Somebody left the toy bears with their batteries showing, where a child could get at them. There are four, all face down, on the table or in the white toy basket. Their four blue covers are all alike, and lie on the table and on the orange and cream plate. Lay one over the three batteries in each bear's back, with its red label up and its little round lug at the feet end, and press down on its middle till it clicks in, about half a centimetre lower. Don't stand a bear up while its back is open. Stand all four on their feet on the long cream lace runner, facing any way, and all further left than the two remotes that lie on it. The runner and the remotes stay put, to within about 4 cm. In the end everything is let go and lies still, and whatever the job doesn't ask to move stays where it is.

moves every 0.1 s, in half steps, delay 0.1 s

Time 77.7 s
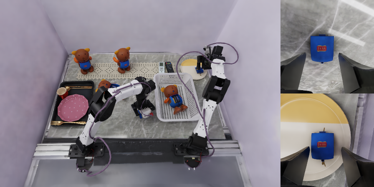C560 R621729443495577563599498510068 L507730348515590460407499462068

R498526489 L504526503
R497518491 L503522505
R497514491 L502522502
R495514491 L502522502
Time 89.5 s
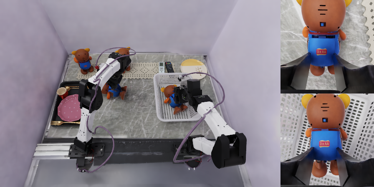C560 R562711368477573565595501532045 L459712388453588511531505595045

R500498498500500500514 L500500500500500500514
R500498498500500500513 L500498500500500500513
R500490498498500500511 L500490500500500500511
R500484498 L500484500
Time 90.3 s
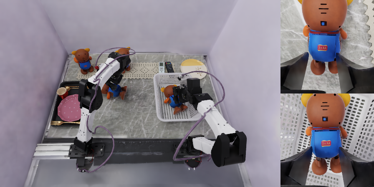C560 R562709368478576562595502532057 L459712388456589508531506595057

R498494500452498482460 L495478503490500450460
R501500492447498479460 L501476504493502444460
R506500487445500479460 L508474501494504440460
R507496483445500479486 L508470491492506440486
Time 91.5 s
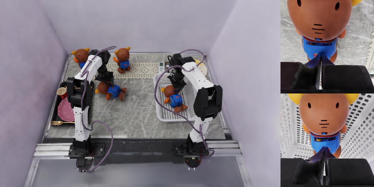C560 R560710374499600503594499534002 L456715389502600493529506595002

R509492471483502493500 L505476497507504495500
R506488477489502494500 L507474497507504495500
R505490481490502496500 L504476499507502495500
R505490483490502496500 L504480501507502497500
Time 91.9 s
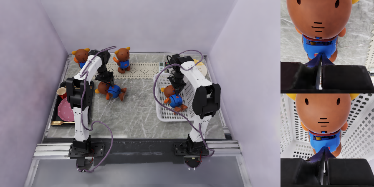C560 R561711373501600499594499534002 L457715389503600494530505595002

R503490484490502496500 L502484500
R503490484490502496500 L500490502
R502490486492502497500
R502492490494502497500
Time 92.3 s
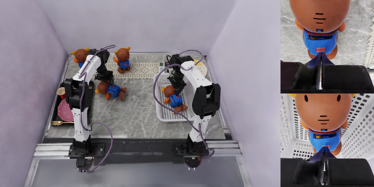C560 R561710372502600497594499534002 L457712389505600496531502595002

R501496492
R501498496
hold
hold
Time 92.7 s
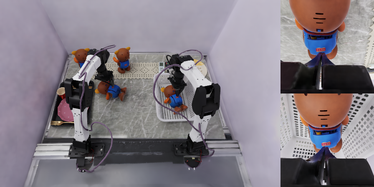C560 R561709370503600494594499533002 L457712389505600497531502595002

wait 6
R500512500 L499502496500506500500
R502522498500498502500 L495502491502512498500
R503536496 L495512491502510498500
R503550492 L495520491500508500500
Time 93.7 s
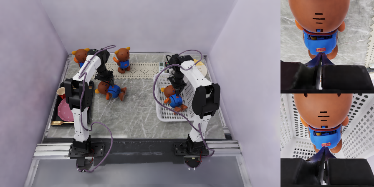C560 R561710371503600495594499533002 L457712388505600496533502594002

R504556490 L497526495
R501556494 L498528500
R503548496 L498538500
R503544494 L496546501
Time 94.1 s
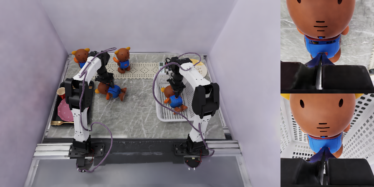C560 R561714371503600495594499533002 L457716387505600496535502594002

R503544494 L497544504
R503542494 L495546503
R503524494 L497544504
R503506494 L496544501
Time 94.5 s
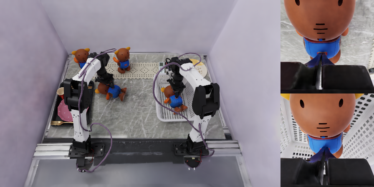C560 R561715371503600496594499533002 L457716387506600498535500594002

R503488494 L496526501
R503472494 L495508503
R501468496496500501540 L495490503
R501468496496500501540 L495474503
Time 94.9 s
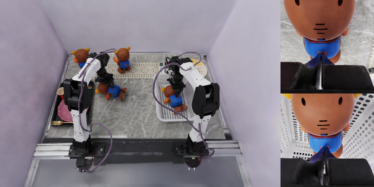C560 R561713372503600496594499533007 L457716387507600498535499594002

R501482494494498501540 L493470503497500504540
R501494494492498501540 L490476498495500503540
R501500494494498501540 L487494492493500505540
R499502496494498501527 L485502493493500505540
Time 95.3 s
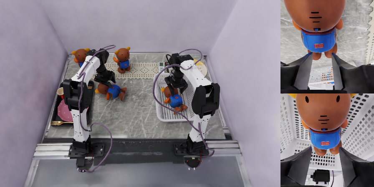C560 R560709373503600496594499533069 L458711389507600500535497593042

R499508496496498501507 L482506497493500503540
R499516496 L482506501495500503528
R499534496 L483516503495500503508
R501552494 L485526504
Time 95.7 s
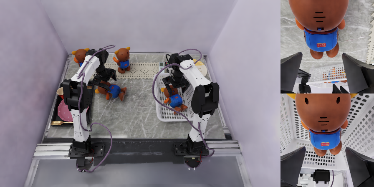C560 R560710373503600496594499533085 L457710388507600499536499593084

R502568490 L489542502
R502570490 L490556500
R499556496 L488558500495500503500
R498542500 L490556500
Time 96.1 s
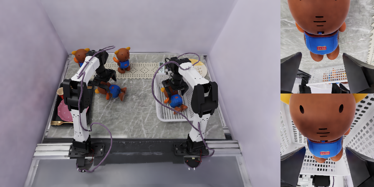C560 R561717372503600494594499533085 L456713388507600498536499593086

R498532498 L489552504
R501528494 L489550504
R502528490 L489544504
R502526488 L489538504
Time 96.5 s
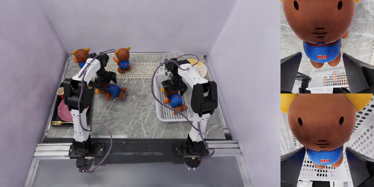C560 R560720373503600496594499533085 L456718387507600498536499593086

R502522486 L489538502
R502520486 L488542498495500503500
R502518486 L488544496495500503500
R502516486 L488540496493500503500
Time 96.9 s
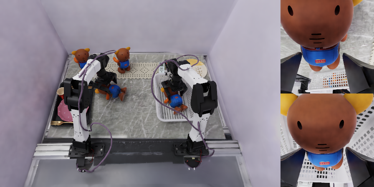C560 R560721373503600496594499533085 L456720388507600499536498593086

R503516484494498501500 L488534498495498503500
R502514486 L488528500495498503500
R502510490 L488526498495498503500
R501504496 L488526498495498503500
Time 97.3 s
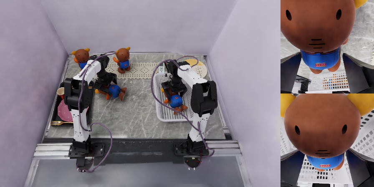C560 R560722372503600495594499533085 L456722388507600499536498593086

L488526498495498503500
L490524498495498503500
L492518499
L496508501
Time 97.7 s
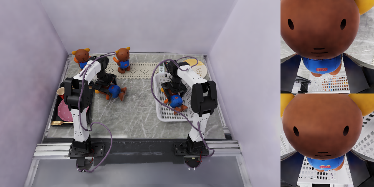C560 R560723372503600494594500534085 L455724388506600497535500594086

hold
hold
hold
hold
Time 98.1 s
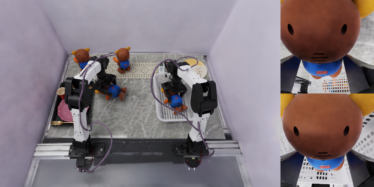C560 R560723372503600494594500534085 L455725388506600497535501594086

hold
hold
hold
R500498502500502500460 L500500500500500500460
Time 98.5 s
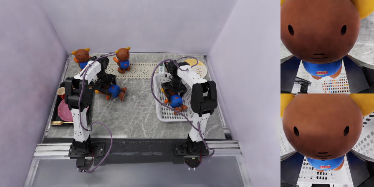C560 R560723372503600494594500534085 L455725388505600497535501594086

R500498502500502500460 L502500500500500500460
R500498502502502500460 L500498500500500500460
R500498502502502500460 L500498500500500500460
R500498502502500500460 L502498500500500500460
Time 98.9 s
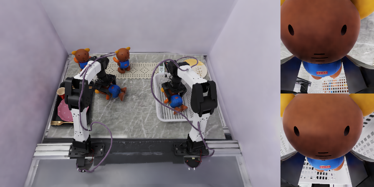C560 R560723371502600494594500534081 L455725388505600497535501594081

R500498502500502500460 L500500500500500500460
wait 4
R500490502 L502490500
R500480502 L502480500
R497454506506500501490 L499460506506504503490
R495430507510502502490 L496440513509508506490
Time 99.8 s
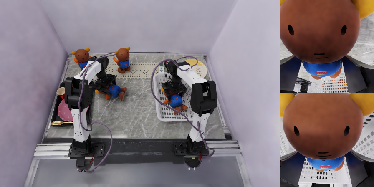C560 R560723372503600493594500534081 L455725388505600497535501594081

R492406511518502503490 L491426529522516514490
R490390509523504506490 L489414539531524519490
R489378506527504507490 L487414542536530524490
R487366506533504508490 L484408546542532527490
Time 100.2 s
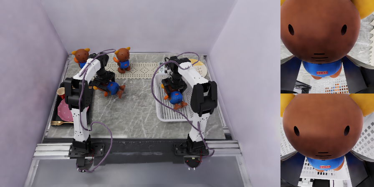C560 R559716375501600498594499533081 L452721392498600503540498592081

R482360509537504508490 L486400550548536526490
R482364509539504509490 L485392556554536527490
R482368509537504508490 L482384562561536526490
R484370510537506508490 L481384564564536527490
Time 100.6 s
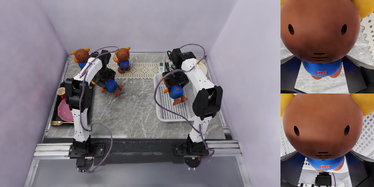C560 R557702378498599510595498532081 L450718395488598513552496585081

R486372514539506509490 L480394561564536529490
R484372513541506507490 L480404560562536531490
R478384523545508508490 L481410564562536531490
R470396534548510506490 L483406568566536531490
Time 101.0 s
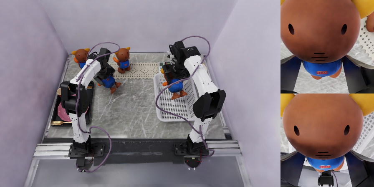C560 R554688381495597524595498530081 L446711401479591536569487572081

R459416552552514507490 L484396574568534530490
R451428573558516508490 L485386579572534530490
R444434592563518511490 L486376585576534529490
R440434604567520511490 L486374585579534527490
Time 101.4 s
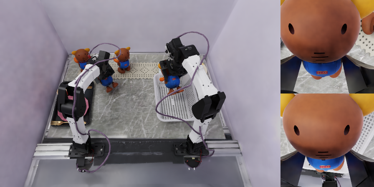C560 R548683385495593536596495526081 L443711405476581553582487557081

R439436609569522513490 L486370583579534527490
R457444588555518511490 L491372576570524520490
R457450590555518511490 L491364578572524520490
R474458571543516507490 L493366568563516512490
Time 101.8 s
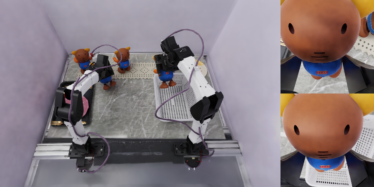C560 R540679395494584554598494520081 L441709410478569569591490539081

R464460583547518508490 L487362567567520513490
R470464568541514507490 L490366557560514508490
R460458583547516508490 L490360561567520511490
R470458568543512507490 L497362554562516506490
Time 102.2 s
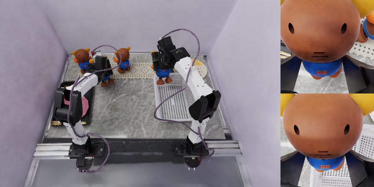C560 R536679401496578562599492515081 L439708414479560577595494530081

R460450583549516510490 L498356560567522509490
R470448568545514510490 L501356553562518504490
R478446557539512509490 L504358549559514502490
R487446544535510510490 L508360540553508497490
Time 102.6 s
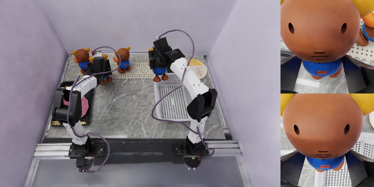C560 R532680407498572569599492512081 L437707417483552583597497522081

R476442559543514511490 L504352547560516502490
R478444557541514511490 L505358543559514502490
R461442577549516510490 L500356551566522507490
R467444565545514512490 L500356547562516504490
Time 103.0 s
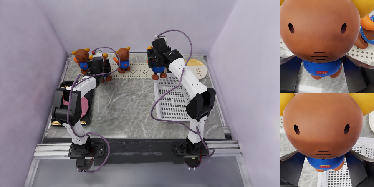C560 R530679411499568573599492509081 L437706419485547587599499517081

R477442555541512511490 L505356543559514502490
R487436540535510512490 L508360538553510497490
R480426558544514513490 L507360546559516502490
R463422577555518513490 L502378559562520506490
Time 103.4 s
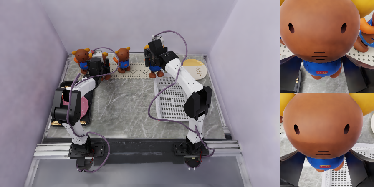C560 R526681414500564577599491508081 L436704422488541591599501512081

R445420598564522515490 L500392575565522509490
R434422605570522518490 L502418584563520509490
R434410607574522520490 L508444585558518508490
R445406598575522523490 L513454567552516505490
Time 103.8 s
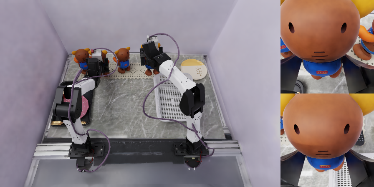C560 R519686423504556583599489503081 L434705428493531595600504506081

R459406590575522525490 L515446555550514502490
R469422578571520524490 L513428543553512501490
R475448565565518521490 L509440530545508497490
R479480553560518518490 L506444523539506498490
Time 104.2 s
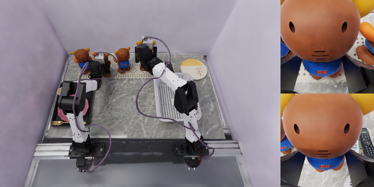C560 R512688433506539592600493497081 L435712434496524597600507502081

R478496549556516517490 L507448519533506497490
R478496545554514517490 L506446515529506497490
R481482539552512519490 L506446513527506496490
R487448532549512520490 L506446511525506496490
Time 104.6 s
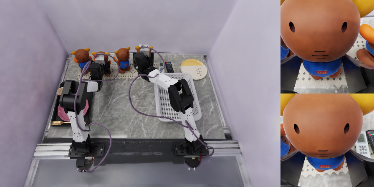C560 R509704438509531595600493493081 L435713435496519598600507502081

R492432525547512520490 L506446511523506496490
R495426519543510521490 L506446511523506498490
R495430515541510519490 L506446511523506498490
R498436512536508518490 L506446511523506498490
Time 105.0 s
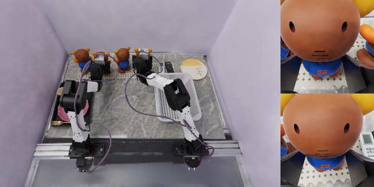C560 R508708441509524597600496492081 L435713435497518598600507502081

R498444510532508515490 L506446511521504497490
R499444508528508515490 L506446511521502497490
R499440508528508515490 L506448511521500497490
R499440506528508515490 L502450511519500497490
